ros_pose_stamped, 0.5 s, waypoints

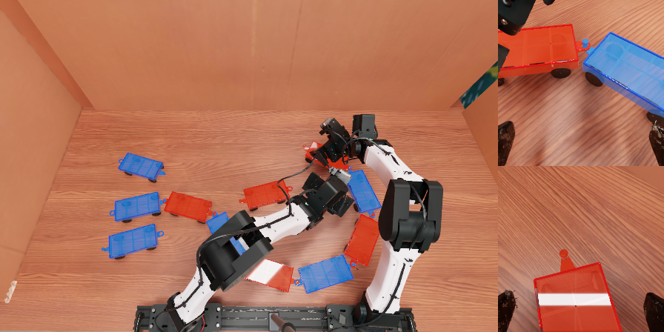R 542 -186 86, 51 49 -71, 70 -71 1, 97. L 373 -198 90, 61 -51 -60, -64 -77 0, 97. Camera 17 54 890, 48 2 -88, 1 -100 -2
right_pose: {position: {x: 0.5418, y: -0.1859, z: 0.0864}, orientation: {x: -0.856, y: -0.351, z: -0.354, w: 0.141}}
right_gripper: {position: 0.0970}
left_pose: {position: {x: 0.3728, y: -0.1983, z: 0.0904}, orientation: {x: 0.842, y: -0.306, z: 0.418, w: 0.151}}
left_gripper: {position: 0.0971}

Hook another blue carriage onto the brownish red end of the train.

right_pose: {position: {x: 0.5413, y: -0.1796, z: 0.0783}, orientation: {x: -0.859, y: -0.330, z: -0.365, w: 0.138}}
right_gripper: {position: 0.0976}
left_pose: {position: {x: 0.3723, y: -0.1219, z: 0.1180}, orientation: {x: 0.864, y: -0.205, z: 0.445, w: 0.112}}
left_gripper: {position: 0.0976}
